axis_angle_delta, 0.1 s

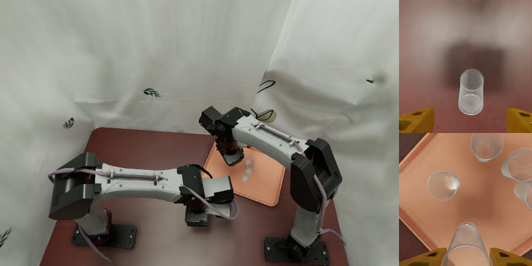R 279 -88 114, 18 -17 -97, -84 -54 -6, 30. L 82 4 91, 5 -11 -99, -100 -1 -5, 52. Camera -138 4 871, 55 3 -83, 8 -100 2

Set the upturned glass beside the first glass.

right position: -0.7 0.4 3.3; rotation: 0.73 -0.39 0.56 12.6; gripper: 2.9
left position: 0.4 1.1 1.3; rotation: -1.00 0.02 0.06 9.8; gripper: 5.2
